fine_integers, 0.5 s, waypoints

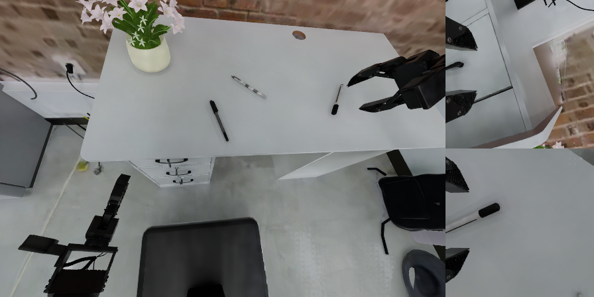R 439 -469 77, 37 8 -93, 76 55 35, 46. L 272 234 -119, 96 -15 -24, 16 -40 90, 23. Camera 146 5 413, 38 -15 -91, -9 -99 12
43873,-46906,7718,13213,24932,3557,4620,27222,23369,-11925,17390,9921,12232,2282

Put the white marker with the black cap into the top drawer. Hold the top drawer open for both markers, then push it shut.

48344,-47857,5107,7411,26184,-1705,3394,29415,13460,-17813,13551,12841,10797,2210
